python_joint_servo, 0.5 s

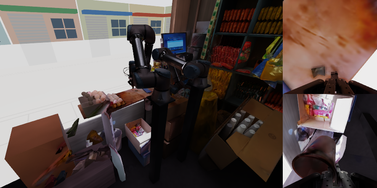R joints 96 -10 134 -223 -51 -89, 302 93 -66, 7 65 -76, -98 -9 -16, 10. L joints 69 -43 107 -154 -89 29, 592 153 39, 0 0 -100, 77 64 0, 1. Camera -638 843 717, 73 -48 -48, -55 -83 0
right.servo_j([1.673, -0.176, 2.337, -3.893, -0.885, -1.557])
right.gripper.move(0.010)
left.servo_j([1.198, -0.743, 1.862, -2.683, -1.560, 0.512])
left.gripper.move(0.001)

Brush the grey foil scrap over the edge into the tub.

right.servo_j([1.657, -0.167, 2.347, -3.914, -0.885, -1.554])
right.gripper.move(0.000)
left.servo_j([1.198, -0.715, 1.855, -2.705, -1.561, 0.513])
left.gripper.move(0.000)
